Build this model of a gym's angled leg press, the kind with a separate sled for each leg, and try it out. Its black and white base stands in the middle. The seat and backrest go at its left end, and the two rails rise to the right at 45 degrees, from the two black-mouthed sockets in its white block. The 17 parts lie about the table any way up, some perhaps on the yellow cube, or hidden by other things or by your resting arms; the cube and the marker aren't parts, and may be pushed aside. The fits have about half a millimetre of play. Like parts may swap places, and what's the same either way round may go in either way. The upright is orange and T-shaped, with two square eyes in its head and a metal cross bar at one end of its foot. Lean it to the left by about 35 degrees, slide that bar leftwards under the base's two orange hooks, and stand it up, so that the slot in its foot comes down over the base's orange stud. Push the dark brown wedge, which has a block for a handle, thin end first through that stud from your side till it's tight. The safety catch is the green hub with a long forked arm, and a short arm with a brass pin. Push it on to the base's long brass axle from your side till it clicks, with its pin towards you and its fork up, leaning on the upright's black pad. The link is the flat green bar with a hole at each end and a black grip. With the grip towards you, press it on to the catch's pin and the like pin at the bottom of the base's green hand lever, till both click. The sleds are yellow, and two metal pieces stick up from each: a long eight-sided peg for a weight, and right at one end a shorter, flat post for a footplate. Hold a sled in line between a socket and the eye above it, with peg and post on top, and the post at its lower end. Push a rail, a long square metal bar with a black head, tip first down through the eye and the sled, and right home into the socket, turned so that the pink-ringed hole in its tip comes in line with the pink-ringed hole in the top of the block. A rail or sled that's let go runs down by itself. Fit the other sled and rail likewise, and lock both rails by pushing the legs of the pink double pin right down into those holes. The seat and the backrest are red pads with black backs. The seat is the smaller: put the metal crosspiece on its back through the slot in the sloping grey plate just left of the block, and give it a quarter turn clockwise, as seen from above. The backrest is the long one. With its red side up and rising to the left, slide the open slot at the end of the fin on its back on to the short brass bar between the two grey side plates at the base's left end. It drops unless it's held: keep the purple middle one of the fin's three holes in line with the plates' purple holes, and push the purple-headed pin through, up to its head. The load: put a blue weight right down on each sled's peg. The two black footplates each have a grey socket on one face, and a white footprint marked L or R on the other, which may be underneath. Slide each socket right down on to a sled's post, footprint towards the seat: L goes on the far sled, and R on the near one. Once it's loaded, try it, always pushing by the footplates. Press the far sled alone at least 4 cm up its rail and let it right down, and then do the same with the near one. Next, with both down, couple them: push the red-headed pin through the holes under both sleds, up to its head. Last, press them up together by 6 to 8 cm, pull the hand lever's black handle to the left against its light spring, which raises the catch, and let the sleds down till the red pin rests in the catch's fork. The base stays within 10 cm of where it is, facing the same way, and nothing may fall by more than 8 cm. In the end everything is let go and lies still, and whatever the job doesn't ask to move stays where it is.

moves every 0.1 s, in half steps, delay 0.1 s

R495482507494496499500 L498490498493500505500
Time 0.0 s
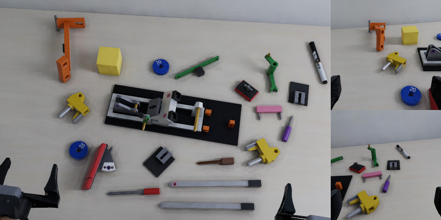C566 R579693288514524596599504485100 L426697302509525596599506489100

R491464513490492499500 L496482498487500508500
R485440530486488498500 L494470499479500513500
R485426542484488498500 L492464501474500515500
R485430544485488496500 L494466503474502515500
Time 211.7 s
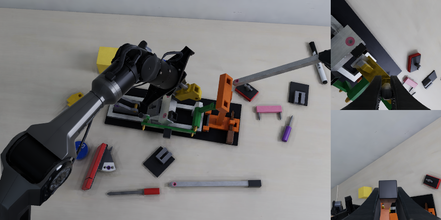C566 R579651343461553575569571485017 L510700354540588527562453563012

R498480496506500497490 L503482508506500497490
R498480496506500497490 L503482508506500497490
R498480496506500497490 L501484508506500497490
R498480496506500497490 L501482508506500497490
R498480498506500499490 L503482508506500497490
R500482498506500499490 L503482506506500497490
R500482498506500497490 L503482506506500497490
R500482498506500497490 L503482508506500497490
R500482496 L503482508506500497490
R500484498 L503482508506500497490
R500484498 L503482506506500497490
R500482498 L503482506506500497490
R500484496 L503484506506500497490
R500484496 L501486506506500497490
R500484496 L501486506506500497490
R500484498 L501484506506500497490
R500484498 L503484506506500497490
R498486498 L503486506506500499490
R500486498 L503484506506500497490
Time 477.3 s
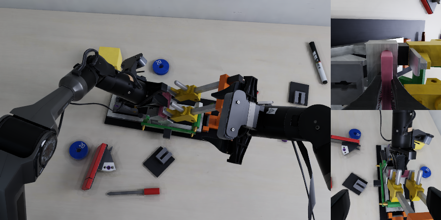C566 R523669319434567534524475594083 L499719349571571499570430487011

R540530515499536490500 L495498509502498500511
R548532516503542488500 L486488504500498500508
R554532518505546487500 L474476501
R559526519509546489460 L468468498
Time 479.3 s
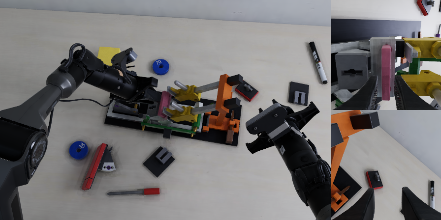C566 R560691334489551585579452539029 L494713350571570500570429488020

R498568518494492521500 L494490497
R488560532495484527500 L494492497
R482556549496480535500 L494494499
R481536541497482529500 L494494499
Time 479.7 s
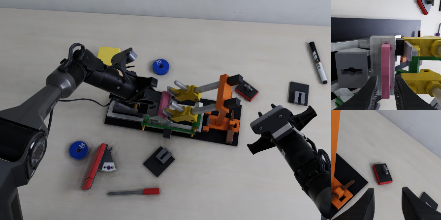C566 R562703338481553582582463543029 L494713349571570499570429488020

R480524553501480528500 L494494499
R486520568502478530500 L496494498
R487516564501480526500 L496494498
R495524563501476524500 L496494498
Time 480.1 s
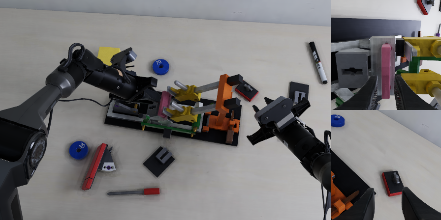C566 R560709346465551579582476552029 L493713350571570499570429488020

R502530566501474524500 L496494498
R506532564499476524500 L496494496
R506536552497476523500 L496494498
R506536538496478519500 L498496498
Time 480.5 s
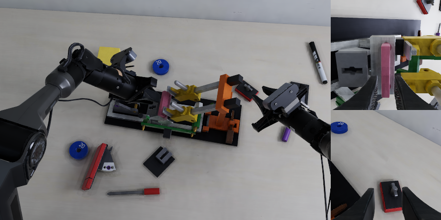C566 R562715356451547573578486561029 L493713349571570499570429487020

R506534530496480517500
R502522518497486512500
R501518512497488512500
R501516510497488510500
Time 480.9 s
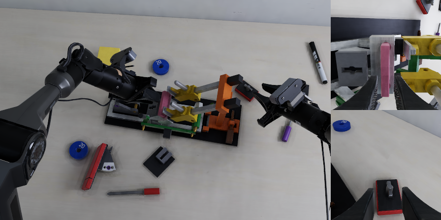C566 R564721361442545568573493568029 L493712349571570499570429487020

R501518508497490510500
R501516506499490510500
R501514506499492508500
R501512506499492508500
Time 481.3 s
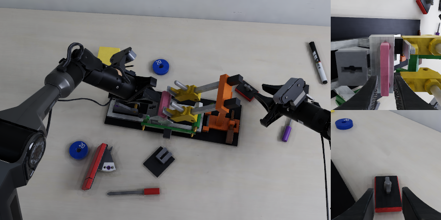C566 R565724362438544565571497571029 L493712349571570499570429487020

R500512504497492508500
R500512504499492508500
R498508502499494506500
R496502502500496504500
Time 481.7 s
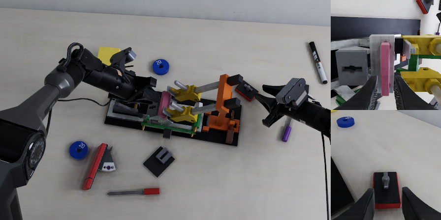C566 R566726362435543562569499572029 L493712349571570499570429487020

R494498503
R494498503
R494498503
R494498503
R494498503
R494498503
R494498501
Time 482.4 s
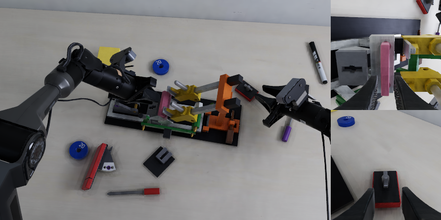C566 R566727362434543562568500573029 L493712349571570499570429487020

R496498500
hold
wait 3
R489508509
R480514516
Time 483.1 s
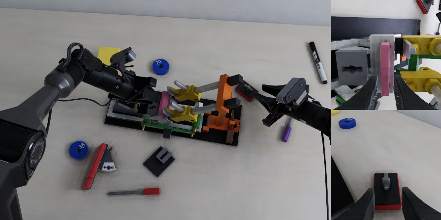C566 R566726363433542562568500573029 L493712349571570499570429487020

R482512516
R482512516
R484510518
R492508517
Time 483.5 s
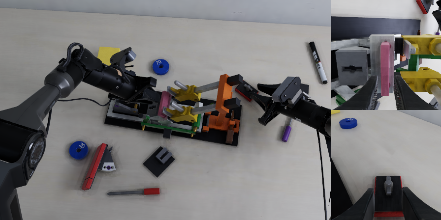C566 R563728364432542561567501574029 L493712349571570499570429487020

R492508515
R492508515
R490508515
R490508515
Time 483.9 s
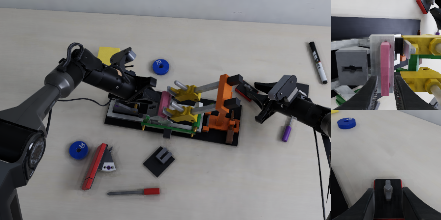C566 R561729366432542561567501574029 L493712349571570499570429487020

R490508515
R490508515
R493506513
R499504508
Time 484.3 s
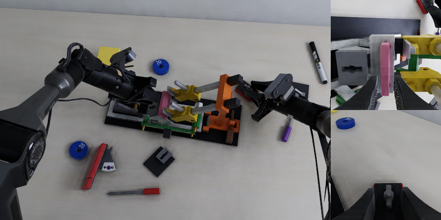C566 R559730368432542561567501574029 L493712349571570499570429487020

R501502506500504500470
R503502506500504500470
R503502506500502500485
R500504504498502500492
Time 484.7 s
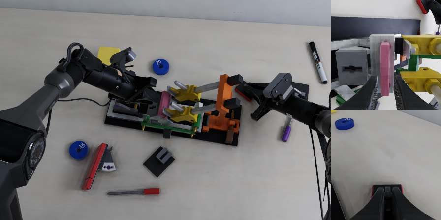C566 R559730368432541561567501574009 L493712349571570499570429487020

R500504504498502500492
R500504502500502498492
hold
hold
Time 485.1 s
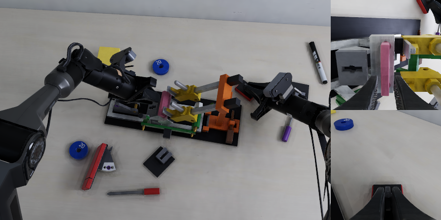C566 R559730368433541561568501574009 L493712349571570499570429487020

hold
hold
hold
hold
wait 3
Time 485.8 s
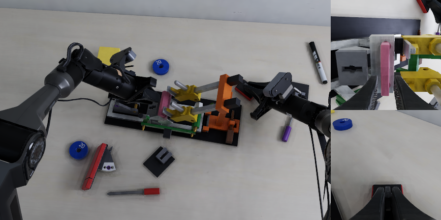C566 R559730369433541562568501573009 L493712349571570499570429487020

hold
R500480498 L487480495500496498500
R500458498500500502492 L477462489502492498500
R502422500499510510492 L457434475501484494535
R502388502500518518492 L445416464501478492535
R504360498501526526492 L440406449498472486521
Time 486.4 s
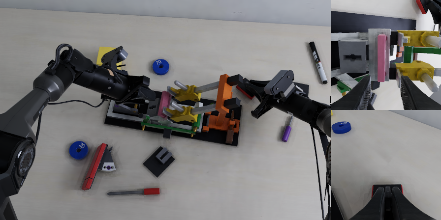C566 R560726369435542563570502571009 L488705346572570504570429490043

R505348495502532530492 L442402438498470482500
R502346486502534534492 L451406423495468478500
R502350480502534538492 L458410414493468475500
R497360472501532542492 L469412407493468471500
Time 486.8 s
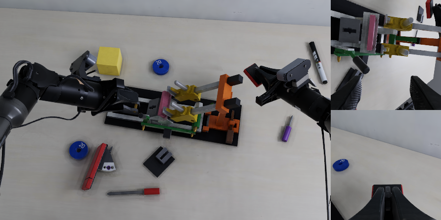C566 R561704368443533575581513557009 L478689335576563516564423502055

R494368466501530542492 L477414404492466467500
R487380461501526544492 L488418403492468463500
R481388460501522546492 L499422403491470461500
R477402458501518546492 L512434412494480462500
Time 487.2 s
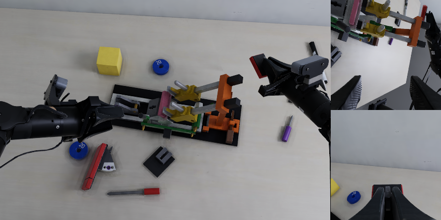C566 R561685363451523584586531541009 L474675318581550529548414515055

R475414459499516544492 L519444423496488464500
R480436468500510534492 L518462448499494474500
R476442467500510536492 L521468455499498478500
R471442461499510540492 L523470457502500480500
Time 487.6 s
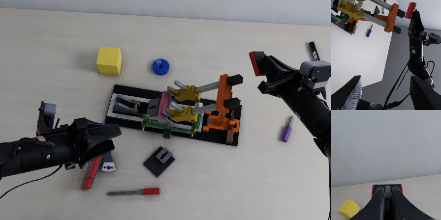C566 R558675357456515588581550532009 L476667306587537534532407519055

R464444454495508547492 L520474465500500484500
R462446452496508549492 L515480476500500486500
R458452451494504551492 L507488491499498490500
R456456449494502551492 L504492500499498494500
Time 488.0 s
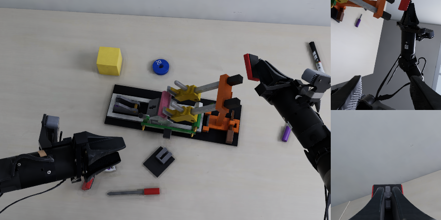C566 R552670350459509591569569524009 L479663299590530532525405518055

R449458446494500551492 L503494506
R443462442494496549492 L501496506
R439466441491492547492 L501496506
R436468439491490547492 L501496506
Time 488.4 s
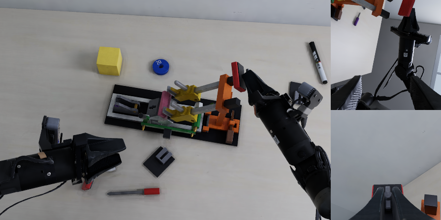C566 R543667341458505591549586518009 L479663298590529532524405518055

R452472455496492535492 L501496508
R452474455498490532492 L501496508
R446474452498488532492 L501496508
R448474452498486530492 L501496508
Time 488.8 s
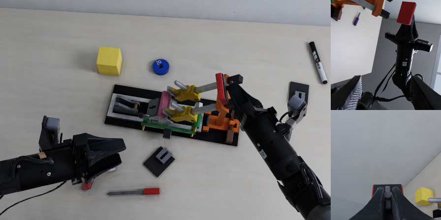C566 R534666334453503588531594514009 L479663298590529532524405518055

R444474448498484530492 L501496506
R439474443496484531492 L501496506
R443474446498484530492 L501496506
R441474445496484533492 L501498506
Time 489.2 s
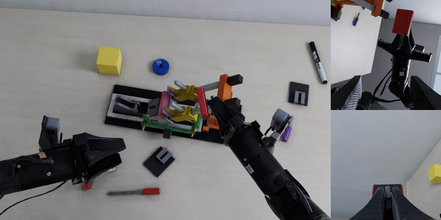C566 R524666325446501584516598509009 L479663298590528532524404518055

R439474443494484533492 L501498506
R448472452494486531492 L501498506
R448474456492488531492 L501498506
R442476456490486531492 L501498506
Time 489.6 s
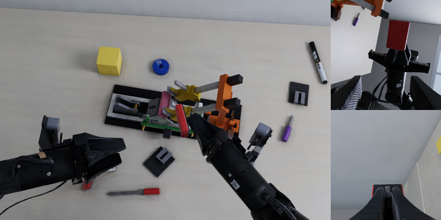C566 R514667317439500579502600501009 L479663298590528532523404518055

R451476463493488529492 L500498504
R452480471491492527492
R453484477491494523492
R454484483490496521492
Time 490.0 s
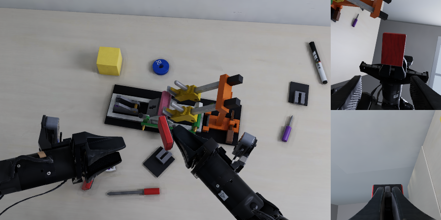C566 R505668310434500575490599492009 L479662299590528533523404518055

R471476493498498516492
R475472495502498516492
R475472493502498514492
R475472493502498516492
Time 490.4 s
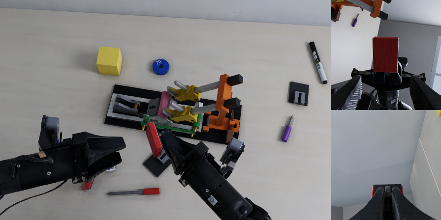C566 R500669308433501574486598485009 L479662299590528533523404518055

R477474495502500514492
R481474496502500514492
R483472496502500514492
R483472496503500512492
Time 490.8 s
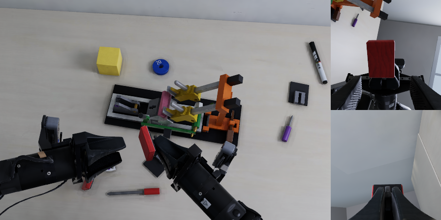C566 R497670306432502573483597481009 L479662299590528533523404518055

R483472496503500512492
R488472499505500511492
R492472501507500509492
R496470502507500509492
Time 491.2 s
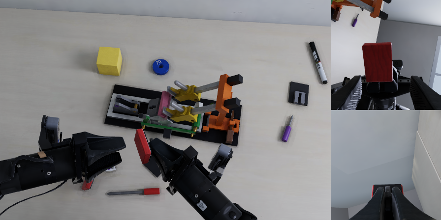C566 R495670305432503573481596479009 L479662299590528533523404518055

R496470502507500509491
R496470502507500509491
R496470502507500509491
R496470502507500509491
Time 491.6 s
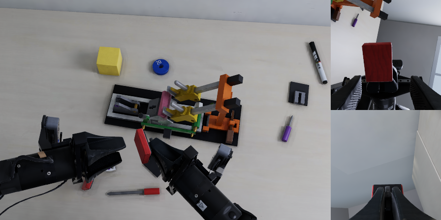C566 R495670305432502573481596479009 L479662299590528533523404518055

R496470502507500509491
R496470502509500509491
R496470502509500507491
R496470502509500507491
R494472503507500507491
R494472503507500507491
R494470503509500507491
R496472502509500507491
R496472502507500507491
R496472502507500507491
R496472502507500507491
R496472502507500507491
R496472502509500507491
R496476500507500507491
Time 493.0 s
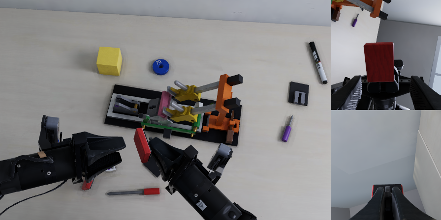C566 R495669305432501573480596479009 L479662299590528533523404518055

R498482500505500505491
R498486500
R498488500
R498490500
R498490500 L517508508
R498490500 L530512513498502498500
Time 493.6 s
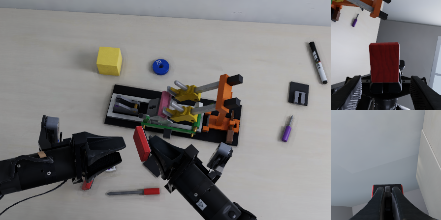C566 R494668306432499573478596481009 L480662299590527533523404518055

R498490500 L526512513
R498490500 L524514515
R498490500 L524516513496500500500
R498490500 L519514510
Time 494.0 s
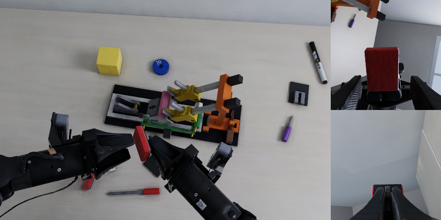C566 R494668306432499573478596481009 L484663301591526533522404517055

R498494500 L517512510
L515510508
L517508508
L513506507
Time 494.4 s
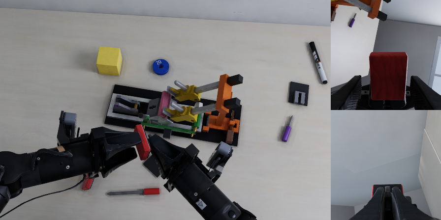C566 R494667306432498574477595481009 L487665302591527532522404518055

L513506507
L515508506
L513508507
L509506505
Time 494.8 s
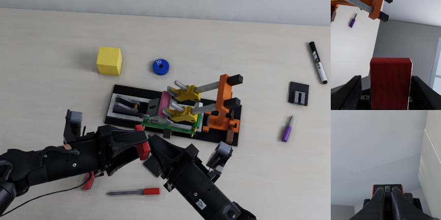C566 R494667306432498573477596482009 L489666303591528532522404519055

L504504504
L502504502
L500504500
L500504500
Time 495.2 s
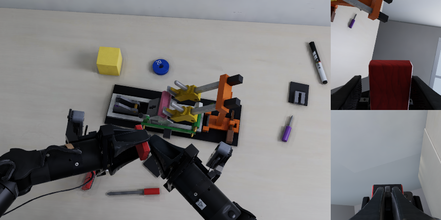C566 R494667306432498573477596482009 L490666303590527533522404519055

L502504500
L500504500
L500504500
L500504500
L500504500
L500504500
L500504500
L500504500
L502504500
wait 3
L500500500500500498460
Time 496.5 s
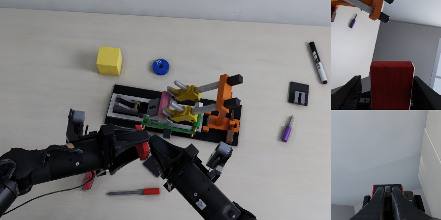C566 R494667306432498573477596482009 L490666304590528532522405520055

L500500500500500498460
L500504498500500500460
R502496500 L500504498498500500461
R502496500 L500504498498500500461
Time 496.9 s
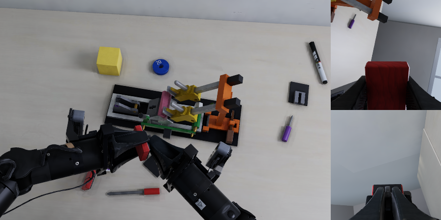C566 R494667306432498573478596481009 L490666304591527533522404519040

L500504498498500500461
L500504498
L500504498
L500504498
L500504498
L500504498
L500504498
L500504498
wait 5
R500496500502500500514
R500496500502500500513
R500496500502500500509
L500496500
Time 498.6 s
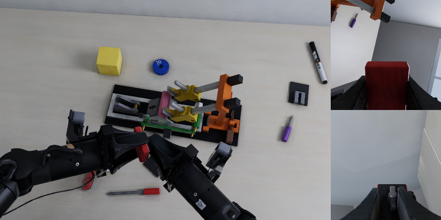C566 R494667306432498573477596481021 L490667303590528533522405521040

L500496500
L500494500
R512502486 L500496500
R525502473 L500496500
R536504466500500500500 L500496502
R540506465 L497496508
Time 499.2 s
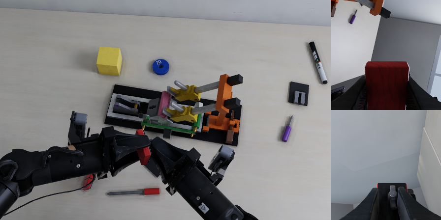C566 R496667303431498572478596482021 L491667302592527530522405521040

R535508474 L493496513504496502490
R528512483496504498500 L493498513504496502490
R515522490493502495500 L491508523496494502490
R507530495493502493500 L488520532489494505490
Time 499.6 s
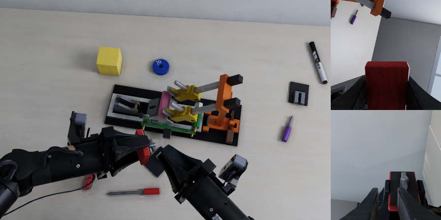C566 R500663299432494573474595484021 L490667302591528531522405521040

R504532498493500491500 L479536545477494507490
R504532498493500491500 L476544551469494508490
R504530500493500493500 L475540561463494508490
R502534500493500491500 L478534569461496509490
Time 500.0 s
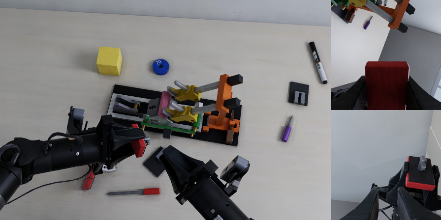C566 R501663298432493573474595484021 L487675309588537529526411537040

R502534500493500491500 L479530575459496509490
R502534498493500491500 L481528579457494509490
R502534498493500491500 L481530579459492509490
R502534500493500491500 L481532579459492511490
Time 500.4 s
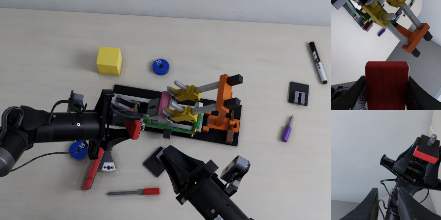C566 R501663299432493573474595484021 L484683321585549521529425559040

R502532500493500493500 L484520556473494507490
R502532498493500493500 L486522556473494507490
R500532498493500493500 L485528560471494509490
R502532500493500493500 L488522552477494507490
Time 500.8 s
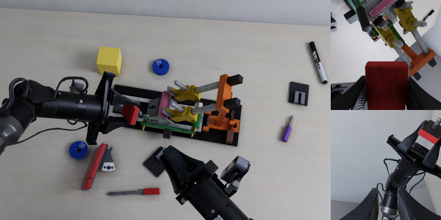C566 R501663298432494573474595484021 L482689330581557514530439573040

R502532500493500493500 L488530554475492509490
R502532500493500491500 L493536559471492511490
R502532500493500491500 L494528551477492511490
R502532500495500491500 L500534550475490511490
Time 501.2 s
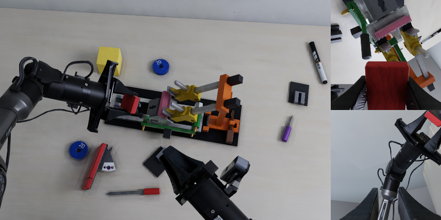C566 R501663298432494573474595484021 L480696339577563507530455584040

R502532500493500493500 L506542554473490513490
R502532500493500493500 L508536549477490511490
R500532500493498493500 L511546545475490513490
R502532500493500493500 L515550541473490513490
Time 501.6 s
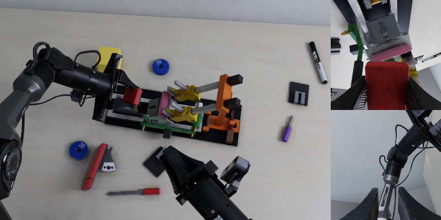C566 R501663298432494573474595484021 L481704347572569501527470591040

R500532498493498493500 L514540535477490511490
R500532498493500491500 L509540523477490509490
R502532500493500493500 L506536515479490507490
R502532500493500493500 L505526509483492506490
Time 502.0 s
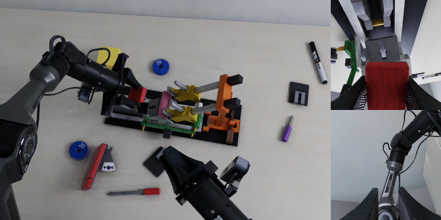C566 R501663298432494573474595484021 L483713351568573494524486596040

R502532500493500493500 L503522506484492504490
R500532498493498493500 L502516502486492504490
R500532498493498493500 L502510502488494501490
R500532498493498493500 L504508504492496501490
